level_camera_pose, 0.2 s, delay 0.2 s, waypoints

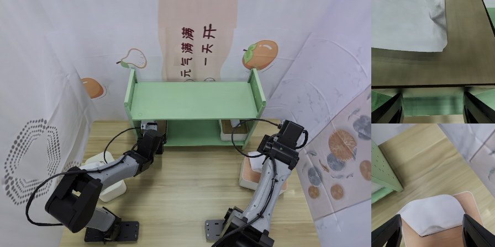R 342 719 384, 32 79 52, 85 0 -53, 63. L -135 841 490, -1 62 78, 100 0 1, 59. Camera 951, 1 82 57, 100 -1 0
R585680346532579552585500447063 L466710372499562578600500501059

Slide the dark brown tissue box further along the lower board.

R586680346533579551584499447064 L465712369499562578600500502059
